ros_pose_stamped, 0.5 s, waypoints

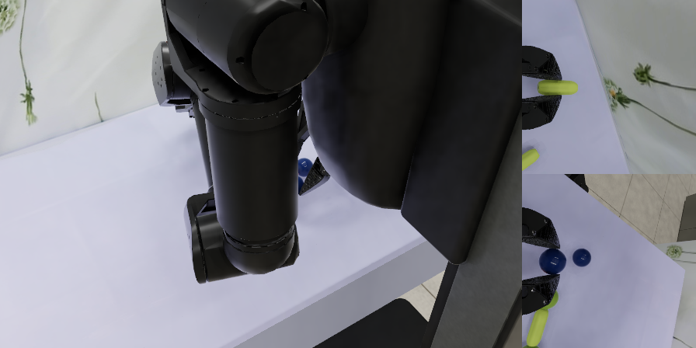R 200 22 59, -24 65 -72, 94 35 1, 34. L 464 57 63, 63 -29 -72, -41 -91 1, 17. Camera -402 466 823, 60 -38 -70, -53 -85 0
right_pose: {position: {x: 0.1999, y: 0.0218, z: 0.0594}, orientation: {x: -0.526, y: -0.763, z: -0.217, w: 0.308}}
right_gripper: {position: 0.0341}
left_pose: {position: {x: 0.4645, y: 0.0566, z: 0.0633}, orientation: {x: 0.907, y: -0.195, z: 0.365, w: 0.081}}
left_gripper: {position: 0.0175}

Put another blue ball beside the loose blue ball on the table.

right_pose: {position: {x: 0.1687, y: 0.0278, z: 0.0230}, orientation: {x: -0.501, y: -0.777, z: -0.202, w: 0.322}}
right_gripper: {position: 0.0229}
left_pose: {position: {x: 0.4768, y: 0.0557, z: 0.0308}, orientation: {x: 0.929, y: 0.002, z: 0.370, w: 0.001}}
left_gripper: {position: 0.0036}
